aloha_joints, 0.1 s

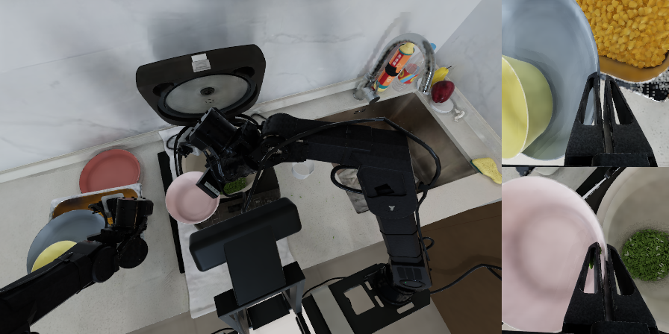R joints 53 113 -116 45 -10 5, 350 29 263, 31 48 -82, 66 -73 -18, 4. L joints -30 91 -52 14 52 -14, 336 295 162, 51 49 -71, 9 -85 -52, 3. Camera 133 8 759, 37 -15 -92, -36 -93 1
[-0.519, 1.588, -0.900, 0.248, 0.909, -0.248, 0.03, 0.918, 1.970, -2.028, 0.792, -0.179, 0.087, 0.04]

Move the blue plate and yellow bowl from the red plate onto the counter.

[-0.588, 1.503, -0.696, 0.280, 0.950, -0.411, 0.00, 0.918, 1.970, -2.028, 0.792, -0.179, 0.087, 0.00]
